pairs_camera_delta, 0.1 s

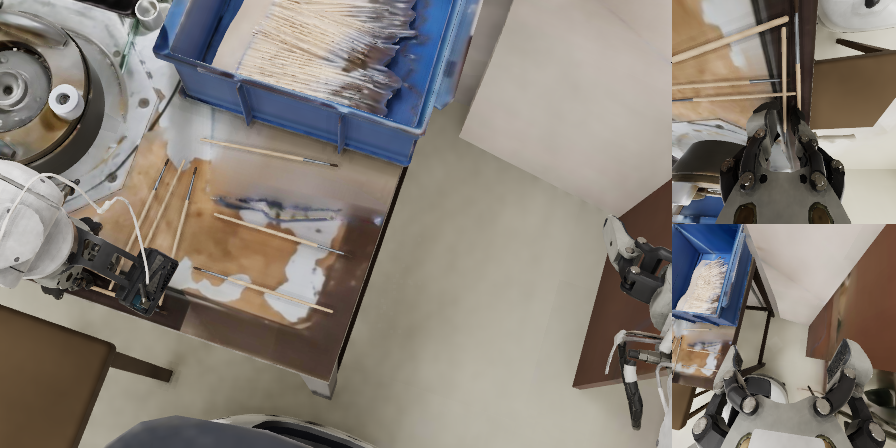R 301 6 732, 13 -63 77, 99 17 -2, 120. L -294 52 998, 4 22 97, -43 88 -18, 15. Camera 996, 0 -24 -97

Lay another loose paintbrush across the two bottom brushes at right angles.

L: position x=+0 y=+0 z=+0 rotation rx=+0.1 ry=+0.1 rz=+0.0 grip=-2
